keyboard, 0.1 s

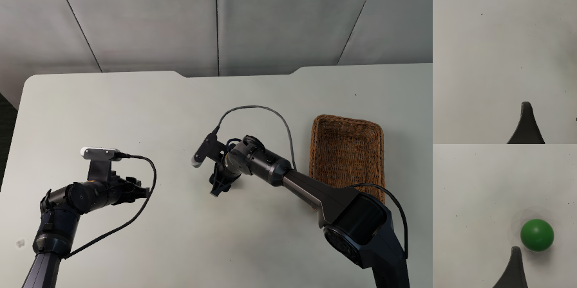R 9 934 357, -20 96 20, 52 -7 85, 65. L -215 834 285, 23 86 45, 97 -18 -15, 42. Camera 1036, -1 91 42, 100 1 0

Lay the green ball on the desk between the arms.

-
